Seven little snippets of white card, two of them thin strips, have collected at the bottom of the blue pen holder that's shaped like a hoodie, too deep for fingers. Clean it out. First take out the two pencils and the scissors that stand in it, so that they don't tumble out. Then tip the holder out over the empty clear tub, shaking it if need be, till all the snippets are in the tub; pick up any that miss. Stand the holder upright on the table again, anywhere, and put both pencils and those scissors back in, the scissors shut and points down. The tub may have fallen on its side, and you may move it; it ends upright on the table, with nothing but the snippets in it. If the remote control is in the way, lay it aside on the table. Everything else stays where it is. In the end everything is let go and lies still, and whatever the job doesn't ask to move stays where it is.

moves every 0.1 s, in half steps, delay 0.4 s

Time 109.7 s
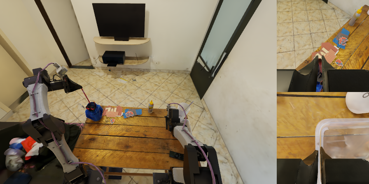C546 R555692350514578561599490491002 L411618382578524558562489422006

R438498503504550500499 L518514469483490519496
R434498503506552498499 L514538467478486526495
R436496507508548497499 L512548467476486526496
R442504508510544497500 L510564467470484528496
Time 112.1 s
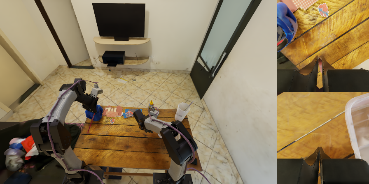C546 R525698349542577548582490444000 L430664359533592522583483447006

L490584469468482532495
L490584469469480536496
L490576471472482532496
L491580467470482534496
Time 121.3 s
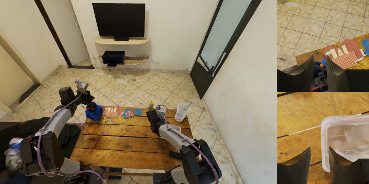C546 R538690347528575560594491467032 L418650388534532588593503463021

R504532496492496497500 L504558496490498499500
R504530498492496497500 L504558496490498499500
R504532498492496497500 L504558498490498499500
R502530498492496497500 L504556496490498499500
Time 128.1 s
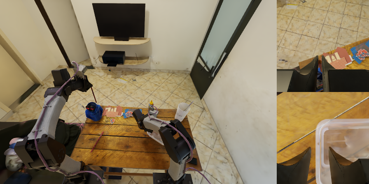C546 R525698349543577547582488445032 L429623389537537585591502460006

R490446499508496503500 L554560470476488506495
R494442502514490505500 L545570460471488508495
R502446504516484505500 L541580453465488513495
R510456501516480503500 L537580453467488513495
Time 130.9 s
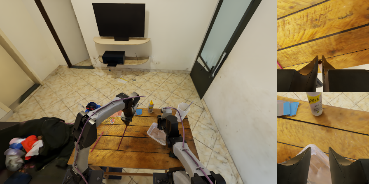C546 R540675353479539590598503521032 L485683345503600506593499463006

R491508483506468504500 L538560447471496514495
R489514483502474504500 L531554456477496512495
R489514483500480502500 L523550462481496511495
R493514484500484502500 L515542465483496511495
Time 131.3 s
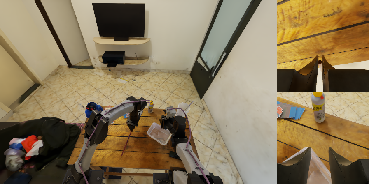C546 R543671353466530589593500536032 L493692338497599490593499463006

R495512486498488502500 L510538469487498509495
R497514488498492502500 L504534474491498509495
R499514488496496502500 L502532478493498509495
R499514490 L500534478493498509495
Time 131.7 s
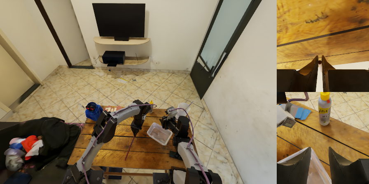C546 R542671353456527586589499546032 L497700334494598480593498464006

R501514490 L498538478493500509495
R501514490 L496534476493500511495
R499510492 L494534474493500511495
R500506496 L492536475493500511495
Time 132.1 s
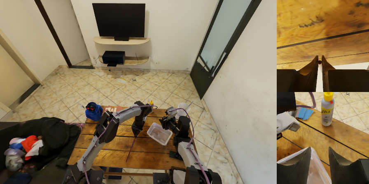C546 R542671353455527585588499547032 L498701333494597478594498465006

L490534473493500511495
L486530469491500513495
L486528469489500515495
L486526469491500513495
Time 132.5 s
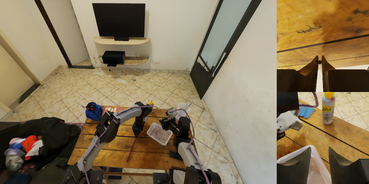C546 R542672351454527584588501548032 L499703334496598479594497465006

L490526473491500513495
L488524473491500513495
L490522477493500511495
L489514483495500508495
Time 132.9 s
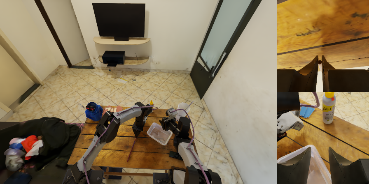C546 R542672351454527584588501548032 L499704334496598479594497465006

L491506491
L496502498
hold
hold
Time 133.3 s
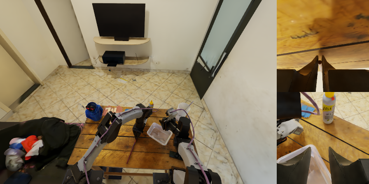C546 R542673351454528584588501548032 L498707331492597476594499465006

hold
hold
hold
L500498502502500500517
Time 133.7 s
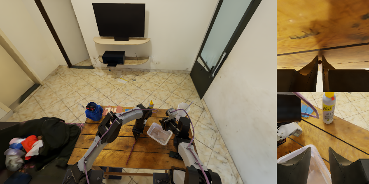C546 R542673351454528584588501548032 L498707330491596475594500465006

L500498502502500500517
L500496502500500498513
L500494502
L500478504
L498460506
L483444515511502491500
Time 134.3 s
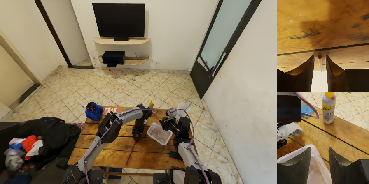C546 R542673351454528584588501548032 L498707330491596475594500465021

L468432526523504484500
R488498501502498500494 L442430524531506480540
R476498504502494502494 L422430532536506475540
R468498506502492502500 L412442531535506479540
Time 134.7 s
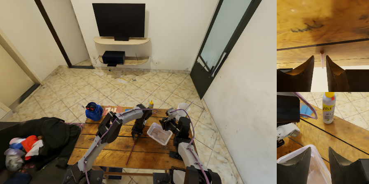C546 R542673351454528584588501548032 L496705329488595473594502465021

R445494510502488504500 L406454525533508481527
R423492514500484506500 L407460521533510483519
R413488517501482508500 L407460521533512483506
R413482521503482508500 L409458523533512483500
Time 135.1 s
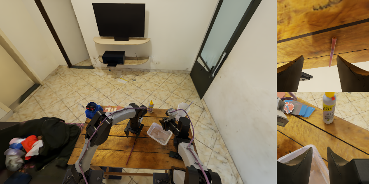C546 R541673352453527584587500549026 L487697331499599487593497464068

R414472527505482508500 L411462523533512483500
R410464531507482508500 L411464519533512483500
R432466527507488508500 L435470515527512488500
R432466527507488508500 L437470515527512488500
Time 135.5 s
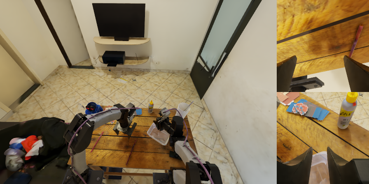C546 R528675352442528577581503559026 L473693333508600502592493461086

R424466528507486510500 L433472515529512486500
R408464529507482510500 L417468514531512484500
R428468524505486508500 L441470512525512486500
R426468524505486508500 L447470510525516484500
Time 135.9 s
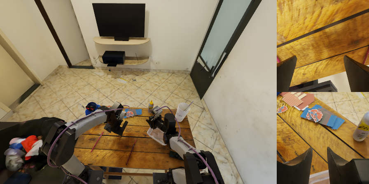C546 R517674354435526571574504567026 L462690335515598515590493458086

R418466526507484510500 L442474508527516482500
R404466527507480510500 L429470509531516480500
R425470520507486510500 L451470510527516484500
R423468520507486510500 L454472507527518484500
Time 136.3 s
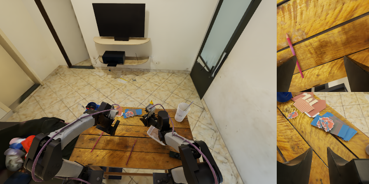C546 R506673356428524565568506573026 L450687337520594527589493456086

R415468520505484510500 L448472508529518482500
R401466523505480510500 L434468509535518481500
R421470518505484510500 L457470511531520486500
R421470516507482510500 L459470511533522485500
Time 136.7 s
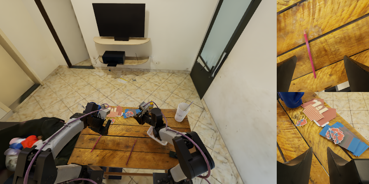C546 R494671359422521558561506579026 L438684338527589536588492454086

R413470517505480510500 L453470512535522483500
R397468516505476510500 L439466511539520481500
R416470508505480510500 L461468509533520485500
R416472506505480510500 L469472514535522485500
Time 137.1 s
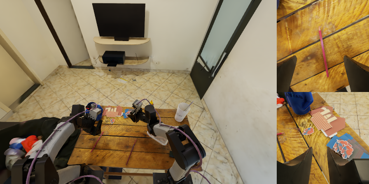C546 R482670363416519551553507584026 L426682339535582546587490451086

R408474507503478510500 L466476525537522483500
R394472510505474512500 L454476530539518481500
R414474502503478510500 L468472528535518487500
R416476502503478508500 L475470542541518489500
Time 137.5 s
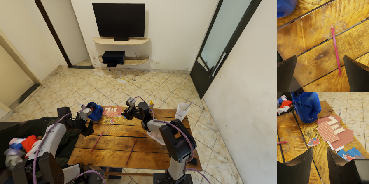C546 R472669365412517545546507588026 L417680340541574553585490448086

R410474505503476510500 L476476554545516489500
R396476506503474510500 L471484562545514485500
R417486496498478506500 L482482548537512487500
R417486494498478506500 L482482548537510487500
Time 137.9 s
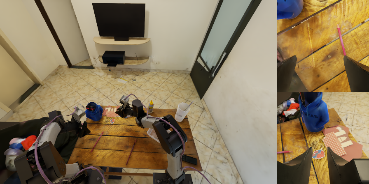C546 R460667368408513536538507592026 L411682341549565557582488444086

R410478499501476508500 L476482556543510487500
R396478502503474510500 L474494558543510483500
R415486494501476508500 L483488543535508485500
R423488490500478506500 L485482539533508485500
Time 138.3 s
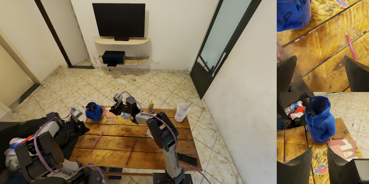C546 R448666370404511527528507596026 L407684348555554564579491439086

R429486493500480506500 L483480539533508485500
R427484493500480506500 L481484540531508486500
R433488489500482506500 L481480536529506490500
R443492488498484504500 L480472532529506492500
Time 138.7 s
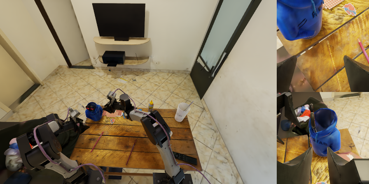C546 R437665372402508518519506598026 L404688355560541568577494436086

R451492488498486504500 L482472527526504494500
R457490487498488504500 L484474523524504494500
R461492487500488504500 L484474521520502495500
R461494485500488504500 L485476519517502493500
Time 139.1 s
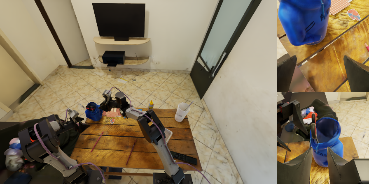C546 R429663374401506512512506599026 L403691360564532570575494434086

R461496485498488504500 L483474519517502493500
R461496485498488502500 L483476517517502493500
R465496485498490502500 L483474515518502495500
R471494484500492502500 L485472513514502495500
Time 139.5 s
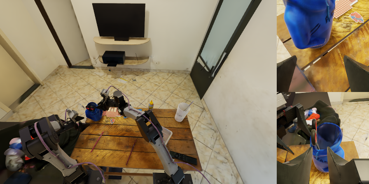C546 R425662375400505509509505599026 L402691362565528571574497433086

R475496484500492502500 L487470511514502497500
R477498484500494502500 L485470511514500499500
R477498484500494502500 L487474509512500497500
R479500484498494502500 L488474507512500497500
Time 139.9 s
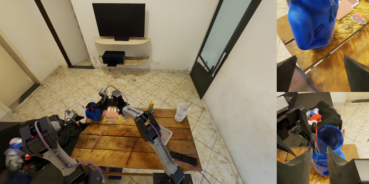C546 R423662375400505506507506600026 L401692363566524571574496432086

R481500485 L492478505510500497500
R489498491 L494482504508502499500
R496496498 L496488502
R500496502 L496492502
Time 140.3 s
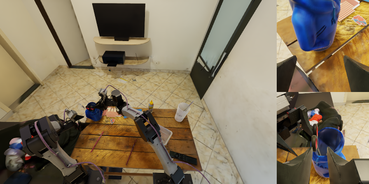C546 R422662374400504505505506600026 L400691364566522572574497433086

R500496502
R502500502
hold
R492506501
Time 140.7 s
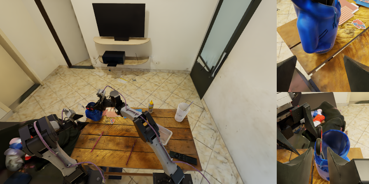C546 R420662373400504503504507600026 L400688364567519572573498432086

R482510501
R470516498
R465518495
R471516494
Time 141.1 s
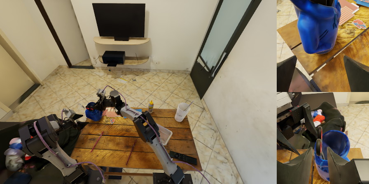C546 R420662373400504503503507600026 L400688364567519572573499432086

R478514500
R482510503
R483508507
R486508505
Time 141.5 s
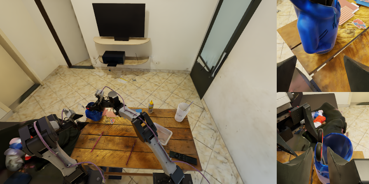C546 R415665372400503501501506600026 L400688364567519572573500432086

R486510503
R484512503
R486510505
R488510505
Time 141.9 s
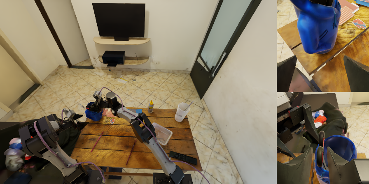C546 R413666372400503501501506600026 L400688364567519572573500432086

R492506505
R494504504
R496502502
R496504502
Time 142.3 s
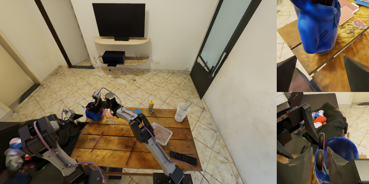C546 R411667372400503501501506600026 L400688364567519572573500432086

R496504502
R496504502
R498504502
R498502502
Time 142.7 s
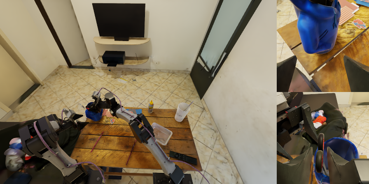C546 R411667372400503501501506600026 L400688364567519572573500432086

hold
R500502502500500500474
R500502500500500502474
R500496502500500502490
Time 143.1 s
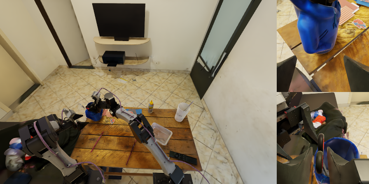C546 R410667372400504502503506600026 L400688364567519572573500432086

R502494502500498500493
R507468510500498500493
R513444515502498502493
R521406516508498505493
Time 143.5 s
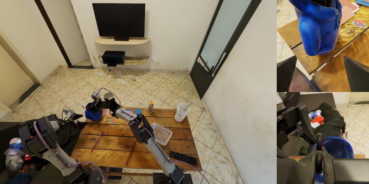C546 R410667373400504504504507600008 L400688364567519572573500432086

R525376512513498509493
R532350498519498515493
R539322489526498520493
R537338489524498520493
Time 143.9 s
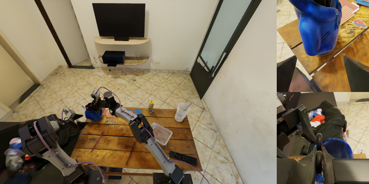C546 R410664373400506504504509600008 L400688364567519572573500432086

R542330477528498520493
R546342468526498520493
R544368471523498516493
R540384475521498514493
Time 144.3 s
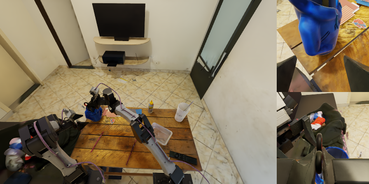C546 R411652373400502503503505600008 L400688364567519572573500432086

R533410483517498511493
R529432490513500507493
R525444492512500505493
R525444492512500505493
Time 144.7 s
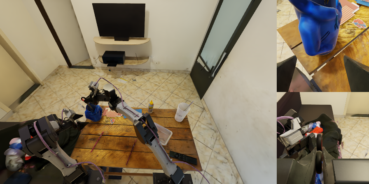C546 R413637369400495502503498600008 L400688364567519572573500432086

R525440492513500507493
R525440492511500507493
R524442494511500507493
R518452497508500505493
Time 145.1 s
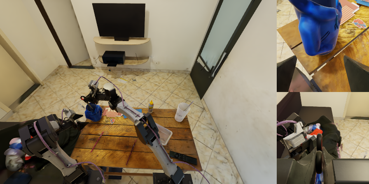C546 R414636369400494502502497600008 L400688364567519572573500432086

R512474501506500504493
R504496502
R498510502
R498512502
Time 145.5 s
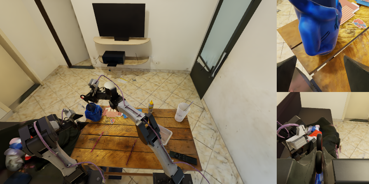C546 R417628368400491501502492600008 L400688364567519572573500432086

R498510502
R498510502
R498508502
R498508502
